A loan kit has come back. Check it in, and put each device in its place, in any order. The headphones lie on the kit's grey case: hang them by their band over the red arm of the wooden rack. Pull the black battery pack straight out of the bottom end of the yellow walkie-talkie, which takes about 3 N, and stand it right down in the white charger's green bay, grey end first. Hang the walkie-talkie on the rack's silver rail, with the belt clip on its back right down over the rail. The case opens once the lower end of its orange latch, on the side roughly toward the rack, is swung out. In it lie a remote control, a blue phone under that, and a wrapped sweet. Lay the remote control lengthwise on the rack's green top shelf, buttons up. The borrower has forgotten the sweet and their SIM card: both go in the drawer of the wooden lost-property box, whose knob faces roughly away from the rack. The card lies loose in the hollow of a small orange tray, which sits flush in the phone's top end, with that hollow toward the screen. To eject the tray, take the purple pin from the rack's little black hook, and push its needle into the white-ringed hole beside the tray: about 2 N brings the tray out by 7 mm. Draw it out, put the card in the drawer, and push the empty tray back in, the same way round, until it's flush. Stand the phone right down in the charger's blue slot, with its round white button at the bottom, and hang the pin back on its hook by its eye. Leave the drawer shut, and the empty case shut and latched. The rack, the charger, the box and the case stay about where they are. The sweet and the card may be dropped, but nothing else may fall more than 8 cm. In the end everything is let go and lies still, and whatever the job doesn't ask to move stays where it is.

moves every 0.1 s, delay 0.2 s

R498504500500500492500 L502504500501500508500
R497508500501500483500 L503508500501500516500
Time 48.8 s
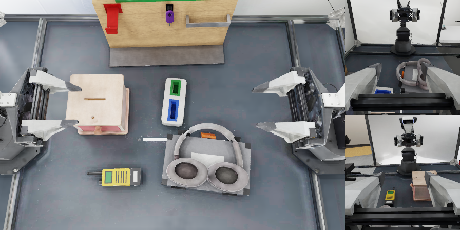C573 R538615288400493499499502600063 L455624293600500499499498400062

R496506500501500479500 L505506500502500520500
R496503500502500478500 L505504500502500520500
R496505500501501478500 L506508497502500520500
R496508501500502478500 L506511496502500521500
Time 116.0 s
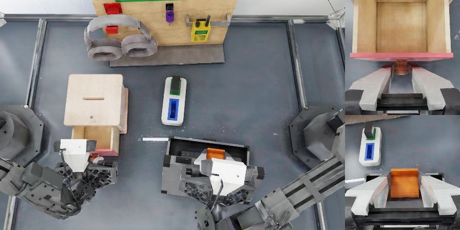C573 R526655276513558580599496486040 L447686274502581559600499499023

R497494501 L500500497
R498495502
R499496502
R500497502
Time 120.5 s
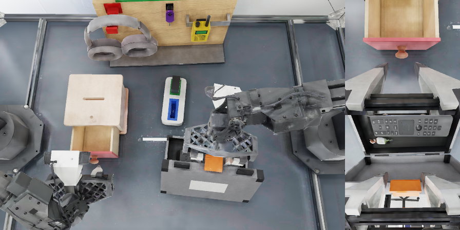C573 R523659267495597476599502488052 L446677266502581558600499498042

R494507455510498497500
R496510465507498497500
R497513470505499497500
R497514473504500497500
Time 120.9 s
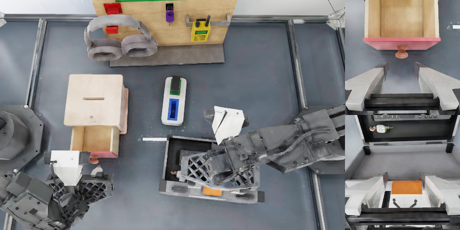C573 R522657256496599489599502489052 L446677266502581558600499498042

R498514473504499497500
R499514475503498497500
R499514478502498497500
R500515480502499497500
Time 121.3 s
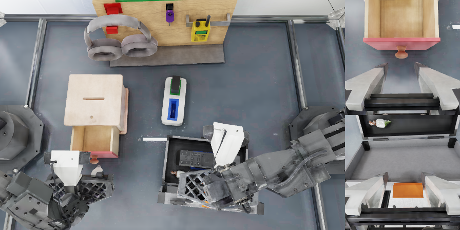C573 R521657251497600495599502488052 L446677266502581558600499498042

R500515480502499497500
R501515480502499497500
R501515480501499497500
R501515482501499497500
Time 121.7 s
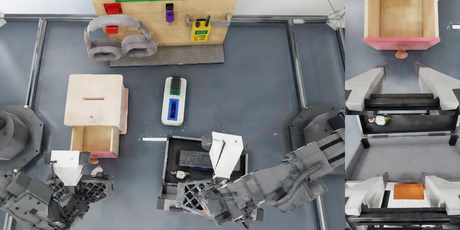C573 R520658247498600499599502488052 L446677266502581558600499498042

R501513485500499497500
R502513487499499497500
R502512488499499498500
R502512488
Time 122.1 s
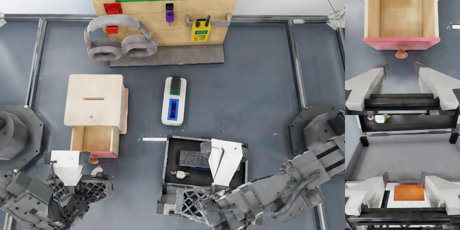C573 R520659246498600501599502488052 L446677266502581558600499498042

R502512488498499498500
R502510490
R502507495
R502504497
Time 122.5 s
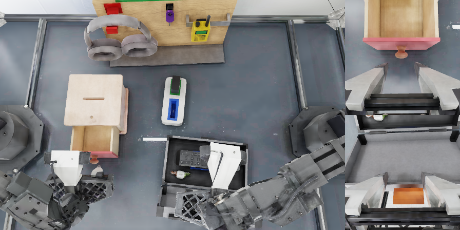C573 R520661244499600500599501489052 L446677266502581558600499498042

R502502500
R502502500
R502502500
hold
hold
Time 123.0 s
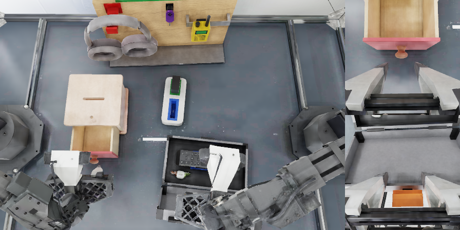C573 R520662243500600499599500489052 L446677266502581558600499498042

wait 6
R502497515501498500500
R504494529501497501500
R505489541501496502500
R501489534
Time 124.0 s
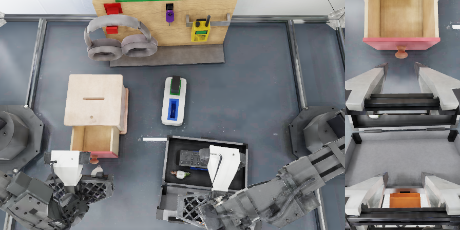C573 R522663246501600500600499492052 L446677266502581558600499498042

R500493525501492505500
R501497519503485507500
R500498516504480508500
R500498515505479508500
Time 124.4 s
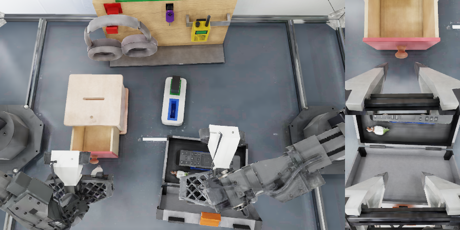C573 R522661255497600501600503502052 L446677266502581558600499498042

R499498514505479508500
R499498514505479508500
R499499514506479507500
R499499513506479508500
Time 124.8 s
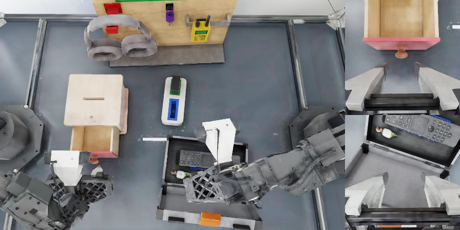C573 R523662259488599505595510529052 L446677266502581558600499498042

R499500513506479507500
R499500512507478507500
R499500512507479507500
R499500512507479507500
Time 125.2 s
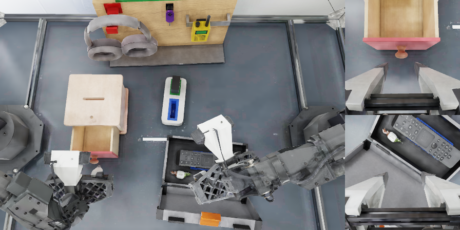C573 R523663262479597507583514554052 L446677266502581558600499498042

R499499512508478507500
R499499511508478507500
R499500512508479506500
R499500512508479506500
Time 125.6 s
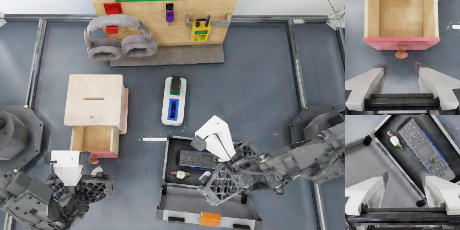C573 R523664265469595508564514575052 L446677266502581558600499498042

R499500513509480506500
R498500513509480506500
R498499510506487504500
R498499510505488504500
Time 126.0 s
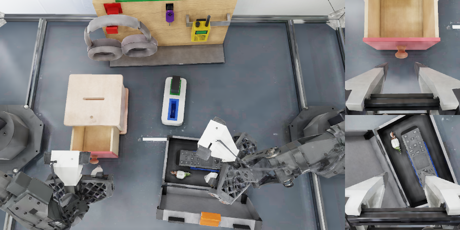C573 R523665267461592508541509591052 L446677266502581558600499498042

R499500511507485505500
R498499509506488504500
R498500509506487504508
R499500510508484505508
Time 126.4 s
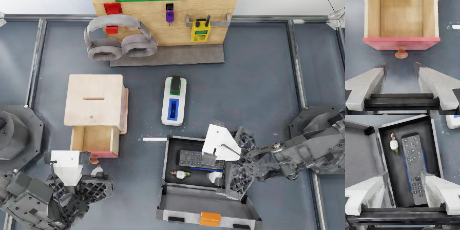C573 R524666269455589507523504597053 L446677266502581558600499498042

R498500510506488504505
R498499507503495502500
R498499505
R498498504
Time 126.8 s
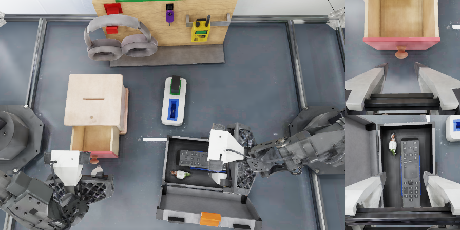C573 R524666270451587507511499599059 L446677266502581558600499498042

R498498504
R498498504
R498498504
R498498502
R499498501
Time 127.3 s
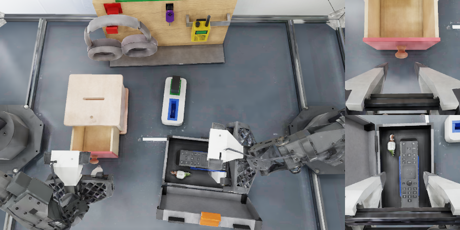C573 R524666271451587507511498599059 L446677266502581558600499498042

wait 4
R502515501
R505529503
R507534503
R508537504
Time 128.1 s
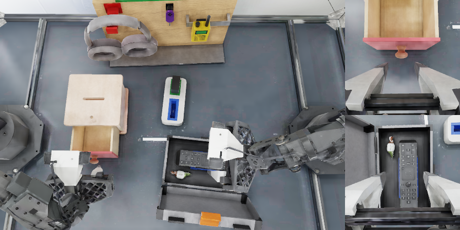C573 R523669272450586507511499599059 L446677266502581558600499498042

R508536503
R507533503500499499500
R506529502
R505525502
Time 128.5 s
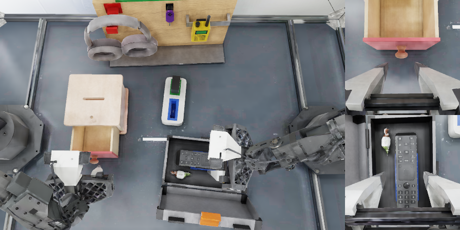C573 R525679273449586506511499599059 L446677266502581558600499498042

R504522501
R504516501
R504514501
R505514501
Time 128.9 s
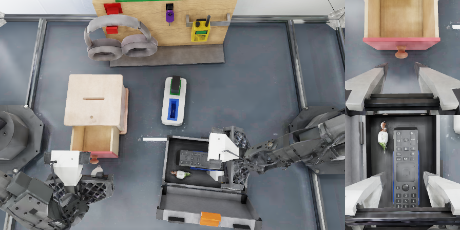C573 R525685273449586506510499600059 L446677266502581558600499498042

R505515502
R504515501
R505516501
R505513501
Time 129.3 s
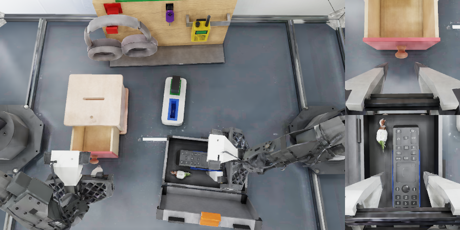C573 R525687273449586506510499600059 L446677266502581558600499498042

R505509501
R505507501
R505507501
R505507501
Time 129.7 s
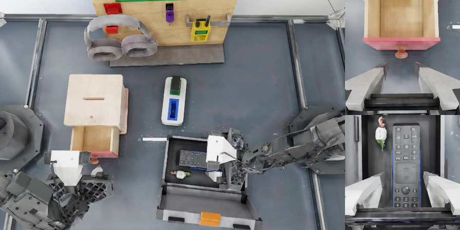C573 R525689273449586506509499600059 L446677266502581558600499498042

R505507502
R503504501
R503503501
hold
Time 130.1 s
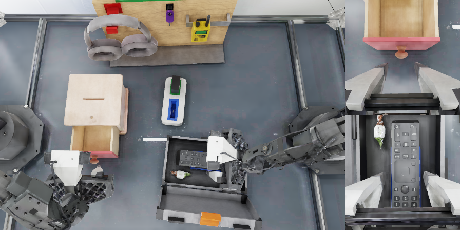C573 R526690273450586506510499600059 L446677266502581558600499498042

hold
hold
hold
R500500500500500500467
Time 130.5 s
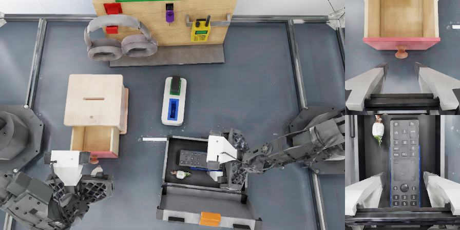C573 R526691273450586506510499599059 L446677266502581558600499498042

R500500500500500500467
R500500500500500500479
R500500500500500500486
R499500500500500500486
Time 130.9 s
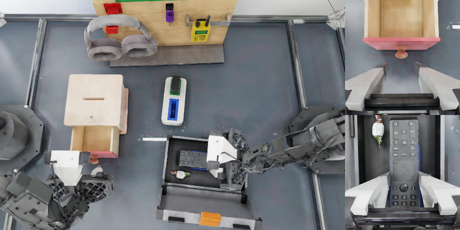C573 R526691273450586506510499599041 L446677266502581558600499498042

R500500500500500500486
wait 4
R500485500 L506496499498504501500
R500470501 L512493499497509501500
R497456499 L518489499495512500500
R493463498498502503490 L515491501496508499500
R492465505498501503490 L516492501496508499500
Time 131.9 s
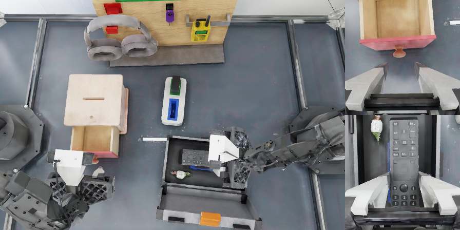C573 R528685274453588508509496600041 L448676266506583556599501488042

R491462513 L518492500496511499500
R489456519499500503490 L521491500495513499500
R487460525498500503490 L521493500495513499500
R487466529498499503490 L522495500495513499500
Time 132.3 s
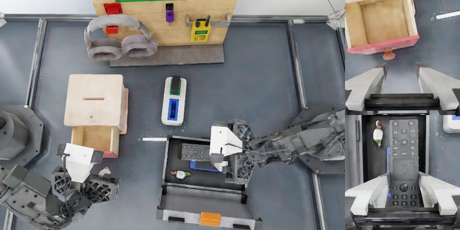C573 R527675278453588507509496600041 L453674266512585551597502475042

R486468533498500503490 L522495500495513499500
R488475522498500504490 L516495500496508499500
R488475521498500504490 L516496500496508499500
R487471525499498504490 L518497500495510499500
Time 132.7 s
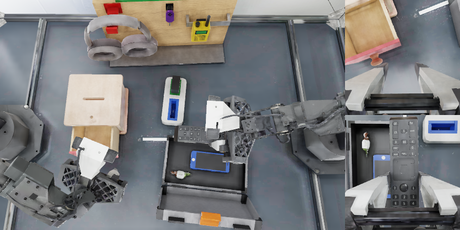C573 R524668289454588507508497600041 L458674267518588544592501460042

R486468533499499504490 L521497500494512499500
R488474524499500504490 L516496501496507499500
R488474523499500504490 L516496500496507499500
R487472525500498504490 L518497499495510499500
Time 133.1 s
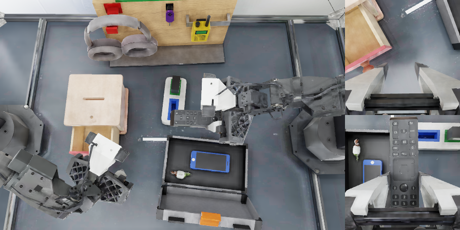C573 R522662299453588505507498600041 L463674267522590538586501449042

R486470533500498504490 L521498500494512499500
R488477525500500503490 L517497500496508498500
R488477524499500503490 L517497500496508499500
R487475526500498503490 L518498499495510499500
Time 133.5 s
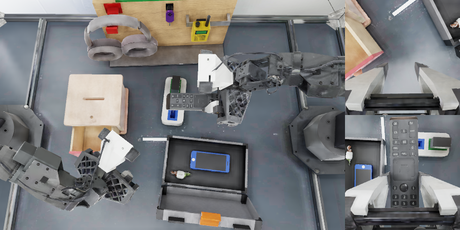C573 R519656308452588505505497600041 L467675267526592531579499438042

R486471534500498503490 L521499500495511499500
R489476526500499503490 L516500501496507499500
R489477525500499503490 L516500500496508500500
R487474527500498503490 L518501500496510500500
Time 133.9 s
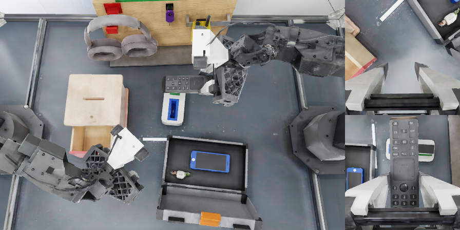C573 R517650318453588504503498600041 L471674267529593523570496429042

R487470534500498503490 L521501500495512500500
R490476526500499503490 L517500501496507499500
R490476525500499503490 L517501500496507499500
R488473527501498503490 L519501500495510500500
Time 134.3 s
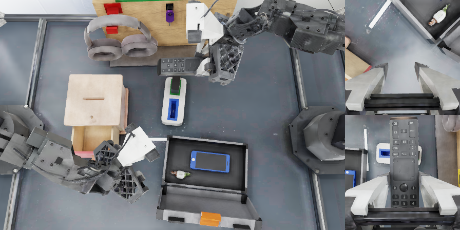C573 R514645328453588502501498600041 L476675268530594515560494420042

R487469533501498504490 L521501500495512500500
R490475525501499504490 L517499501496506499500
R490474525501499504490 L517500500496507499500
R488472527501498503490 L519501500496510500500
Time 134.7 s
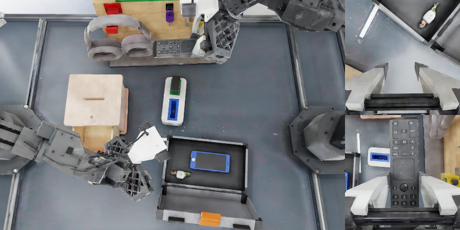C573 R511640337453588501500498600041 L480676268530595508549491414042

R487469533501497503490 L522500501495511500500
R491474525501498503490 L517499502496506499500
R493478527501499504490 L517500501495507499500
R492478531501499504490 L520500500495510499500
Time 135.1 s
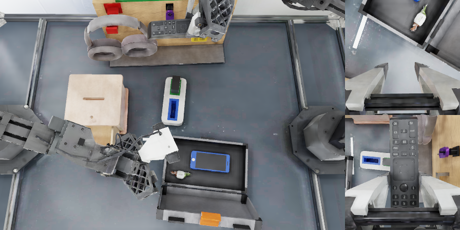C573 R509634347453588500498499600041 L484676268529596500538489408042

R492478538501499504490 L523500501495511499500
R495480527501499504490 L518499501496506499500
R496483527501499504490 L517500501496506499500
R495485531502498504490 L519501501495509499500
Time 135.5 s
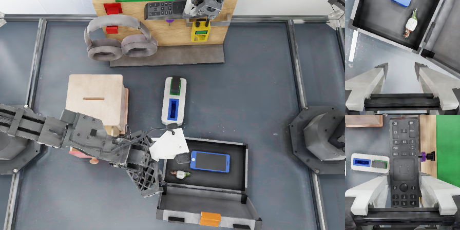C573 R507632358453588500498499600041 L489677268527596492525485404042

R495486537502498504490 L522502501495511499500
R498486527502499504490 L518500502496507499500
R498488527502500504490 L516500501496506499495
R496488526502499504490 L515501501496506499495
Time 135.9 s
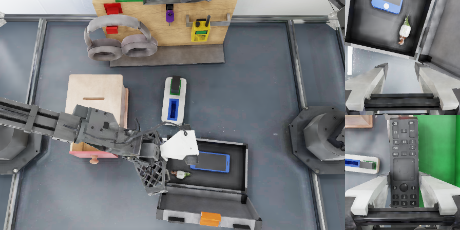C573 R506633369453588499497500600041 L493679268525596484513481403042

R495490527502499504490 L515502502496506499500
R498488521502499504490 L513501502497503499500
R498491513503499504490 L515501502497504499494
R497494506503498504490 L516502501496506499494
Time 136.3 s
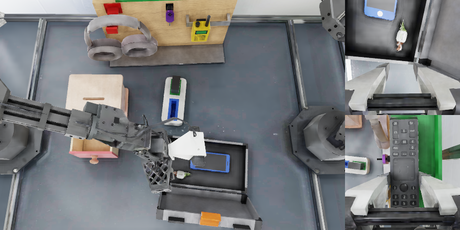C573 R506635379453588499498500600041 L497681268522595479504478403036

R495496503503498504490 L516503502496507499500
R496495501502499503490 L514501503497504498500
R498496500501499503490 L513500503497503498500
R498495499501499503490 L513500501497503498500
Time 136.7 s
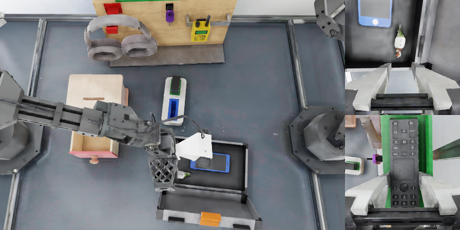C573 R505637381453588499497499600041 L499683268519595474496475403032

R498496498502499503490 L513501502497504499500
R498497498502500503490 L513501503497503498500
R499498498 L513501503498503498500
R499498498 L512499502498502498500
